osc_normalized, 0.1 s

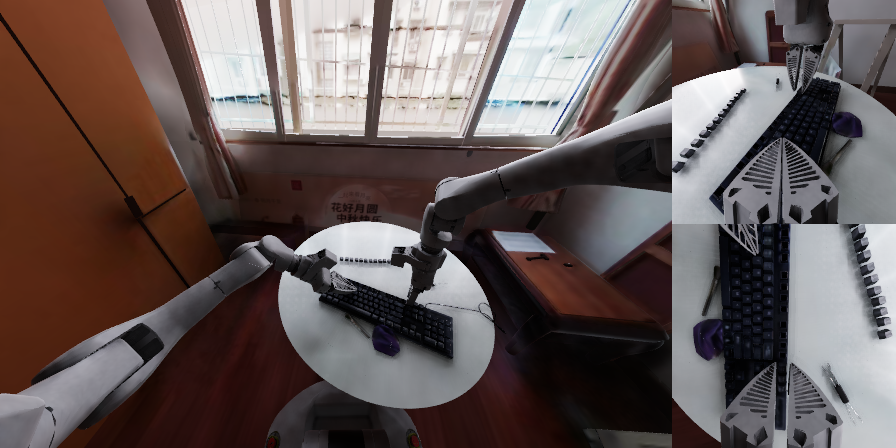R 436 -237 42, 0 1 -100, 90 -43 -1, 21. L 475 -38 45, 7 -77 -63, -100 -8 -1, 0. Base. Camera 51 26 633, 82 -1 -57, -1 -100 0

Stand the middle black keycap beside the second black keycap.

[-0.001, 0.000, -0.004, 0.001, 0.005, -0.002, 0.65, 0.000, 0.000, 0.000, 0.000, 0.000, 0.000, 1.00, 0.000, 0.000, 0.000]
